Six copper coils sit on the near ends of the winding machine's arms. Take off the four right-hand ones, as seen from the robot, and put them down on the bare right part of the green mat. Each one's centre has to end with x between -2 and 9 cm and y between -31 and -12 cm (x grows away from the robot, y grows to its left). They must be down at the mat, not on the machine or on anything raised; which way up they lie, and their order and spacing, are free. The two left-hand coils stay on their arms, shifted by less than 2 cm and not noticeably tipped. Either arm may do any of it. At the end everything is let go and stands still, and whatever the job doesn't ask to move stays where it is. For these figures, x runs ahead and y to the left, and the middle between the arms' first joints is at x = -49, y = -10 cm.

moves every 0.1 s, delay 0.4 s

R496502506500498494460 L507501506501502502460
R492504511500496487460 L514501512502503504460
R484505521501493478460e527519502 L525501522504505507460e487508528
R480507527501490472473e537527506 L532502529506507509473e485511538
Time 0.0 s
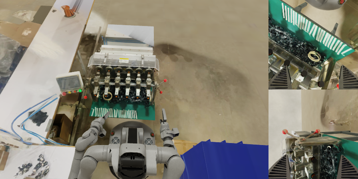C557 R559799379498534594497594466119e525768223 L434808380506566575413540471119e400781247

R479506530502489469481 L536501534507508510480
R478506531502489468500 L537500536507508510500
R477507531501489468500 L536499538508508511500
R477507531501489468500 L536500538508508512500
R477506532500489468500 L538500537507507512500
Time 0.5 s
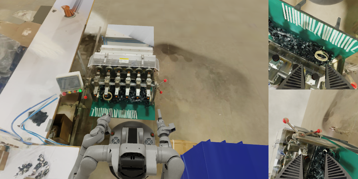C557 R554804387501536593533588466049e533776225 L446810388506562578407533481048e397785259

R477507532500489468500 L538499538507507512500e524520548
R478506532500488468500e534530545 L535498539508506511500e528517542
R479507532500488467500e533526549 L537500536507506510500
R482504529500490470500 L531500530505505509500
R485504525500492475500 L525499526505504509500e521506527
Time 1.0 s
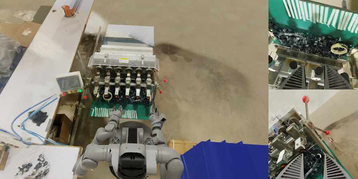C557 R546809401505536593580554475046e545791238 L466812405506553584401516497046e401795283

R490502519501494482500 L518499520504503506500e520506515
R493501514501496487500 L516502512502503504500
R497500508500498493500 L508501506
R499500504 L502500503e505502501
Le504502499
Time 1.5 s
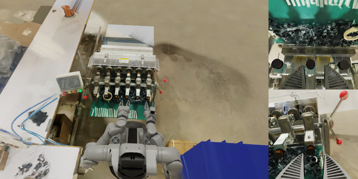C557 R538813414507536593599509489046e558801258 L482812419506545589400500506046e412800300

L499502499
L499502499
hold
hold
hold
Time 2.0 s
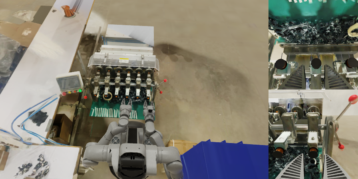C557 R537813417507536593600501492046e560803263 L485812422506543590400497508046e415801302

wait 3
R500503508 L500504507
R499505516500499500500 L499507514
R499505521 L497507519
R501504522500499500500 L497505520500499499500e505501507
R501502517 L497503516e506501504
R501500512 L500502510
R501500506501500500464 L500501505500500500464
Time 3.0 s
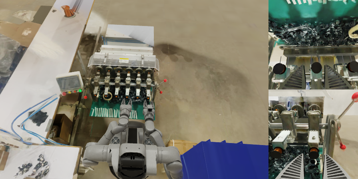C557 R536816420507536593600500493046e560804266 L485815424507544589400497509046e415800303

R501499503501500500464 L499499503501500500464
R501498501501500501481 L500498502501500500482
R501498501500500501485 L501498501500500500485
R501498501500500501485 L501497501500500500485
R501498501500500500485 L501497500501500499485
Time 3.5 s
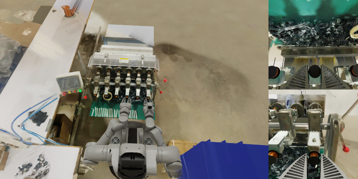C557 R537817426506536593600499494028e560805271 L484817429506545589400497508027e417800304

R501498493 L500498492
R501498485 L500497484
R500498481 L500497481
R499500481 L500499482
R499500488 L500499489
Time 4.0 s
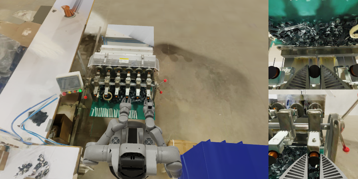C557 R537817426506536593600499494026e560805271 L484817429506545589400497509026e416800304

R500499494 L500499496e504502495
R500498498 L501498500e505502498
R500498499
R500498500
R500498500
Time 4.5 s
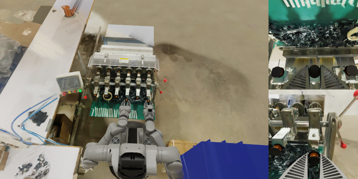C557 R537817419506537593600499494026e561803265 L483816422507544589400497509026e414801298

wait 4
R502510500 L510510500499503500490
R505521500 L519520500499505501490
R508540499 L531533501500508501490
R511550499500501500490 L538541502500511500490
R513557498 L540545502500511500490
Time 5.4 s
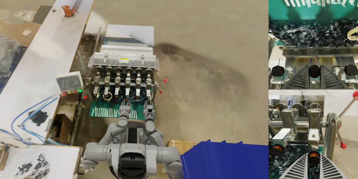C557 R537817419506536593600500494026e562803264 L484817421507544589400498509026e415801298

R512559498 L539545503500511500490
R512558500 L540546504500511500490
R511556501 L538546505501511500490
R508549504 L532545507501510500490
R506543506500501501490 L525544509501510500490
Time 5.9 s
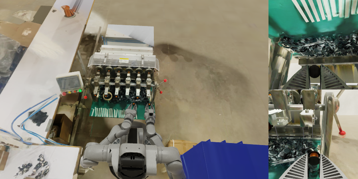C557 R541837419507535594600500493026e564802260 L503835420522545586404497526026e414800301

R503533507 L515538510501507499490
R502527507 L508532511501503499490
R501518507 L504522509
R500512506 L502514507
R499505504500500500522 L501506504501500500522
